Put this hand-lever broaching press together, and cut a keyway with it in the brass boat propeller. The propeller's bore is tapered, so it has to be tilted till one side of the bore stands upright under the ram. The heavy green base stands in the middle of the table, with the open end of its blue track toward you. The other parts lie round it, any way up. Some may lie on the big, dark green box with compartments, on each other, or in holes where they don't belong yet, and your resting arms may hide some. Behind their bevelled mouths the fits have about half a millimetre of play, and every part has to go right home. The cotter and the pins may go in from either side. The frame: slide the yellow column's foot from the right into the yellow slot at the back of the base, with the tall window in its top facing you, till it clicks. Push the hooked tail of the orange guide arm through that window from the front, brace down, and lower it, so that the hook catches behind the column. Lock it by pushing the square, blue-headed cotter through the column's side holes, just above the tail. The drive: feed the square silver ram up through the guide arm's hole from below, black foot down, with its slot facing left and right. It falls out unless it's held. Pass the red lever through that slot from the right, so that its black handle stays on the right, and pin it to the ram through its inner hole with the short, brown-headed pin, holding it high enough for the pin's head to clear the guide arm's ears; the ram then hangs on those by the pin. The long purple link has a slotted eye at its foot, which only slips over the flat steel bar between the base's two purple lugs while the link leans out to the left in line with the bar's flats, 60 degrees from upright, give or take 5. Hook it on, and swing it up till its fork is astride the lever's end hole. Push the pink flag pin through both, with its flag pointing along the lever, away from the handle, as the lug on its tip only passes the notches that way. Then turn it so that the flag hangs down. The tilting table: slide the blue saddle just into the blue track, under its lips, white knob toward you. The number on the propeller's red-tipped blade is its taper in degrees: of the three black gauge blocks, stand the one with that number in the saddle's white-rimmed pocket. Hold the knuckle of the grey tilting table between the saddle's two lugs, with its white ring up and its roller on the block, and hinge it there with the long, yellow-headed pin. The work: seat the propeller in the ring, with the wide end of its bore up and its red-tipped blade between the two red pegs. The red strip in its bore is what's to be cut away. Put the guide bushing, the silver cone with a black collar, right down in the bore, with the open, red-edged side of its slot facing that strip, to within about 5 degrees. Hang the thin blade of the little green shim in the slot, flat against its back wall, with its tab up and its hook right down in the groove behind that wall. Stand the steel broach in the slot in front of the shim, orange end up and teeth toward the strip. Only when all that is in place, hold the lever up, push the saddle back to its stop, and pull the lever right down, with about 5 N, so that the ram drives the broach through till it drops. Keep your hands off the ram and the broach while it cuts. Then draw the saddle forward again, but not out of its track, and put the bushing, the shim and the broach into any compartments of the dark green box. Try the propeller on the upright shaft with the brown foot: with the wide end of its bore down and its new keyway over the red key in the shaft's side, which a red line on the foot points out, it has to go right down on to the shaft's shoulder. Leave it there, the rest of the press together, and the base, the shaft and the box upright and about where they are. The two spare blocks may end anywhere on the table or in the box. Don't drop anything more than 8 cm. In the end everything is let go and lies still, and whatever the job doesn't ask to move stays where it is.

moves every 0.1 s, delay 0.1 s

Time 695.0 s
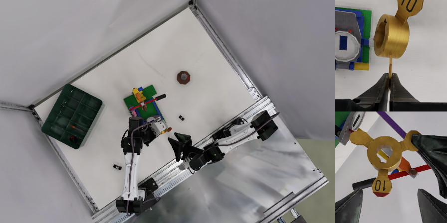C585 R503809238416543532447422467063 L484811242556580521555483418003

L513487491498504491498
L513487491498504491498
L512489492499503491498
L510492493499502493498
